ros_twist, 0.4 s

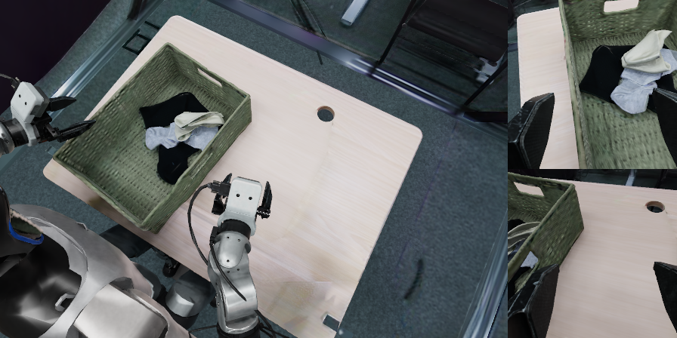R 269 -151 184, 85 29 -44, 28 -96 -8, 65. L 230 221 186, 85 -25 -47, -30 -95 -3, 65. Camera 123 -249 762, 28 16 -94, 49 -87 0

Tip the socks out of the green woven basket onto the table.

right_twist: {linear: {x: 0.053, y: 0.029, z: -0.007}, angular: {x: 0.01, y: 0.06, z: -0.07}}
right_gripper: {position: 0.064}
left_twist: {linear: {x: 0.039, y: 0.008, z: -0.012}, angular: {x: -0.04, y: 0.10, z: 0.03}}
left_gripper: {position: 0.064}
